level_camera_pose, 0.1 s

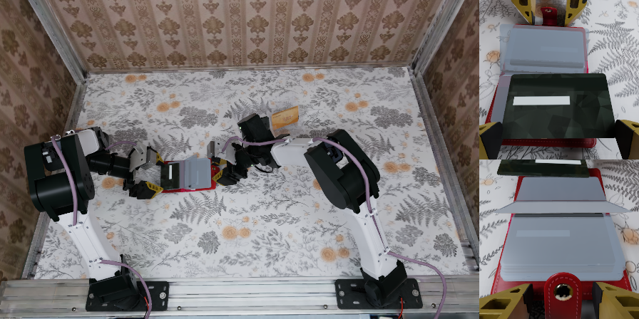R -97 928 505, -82 57 -4, -5 0 100, 44. L -259 903 477, 82 58 5, 10 -6 -99, 84. Camera 947, -3 86 50, 100 3 0
R476732376418557496495500600044 L435726369582558505510494401084

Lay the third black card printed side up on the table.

R475731376417556494493500600046 L432715367569570518527499404077
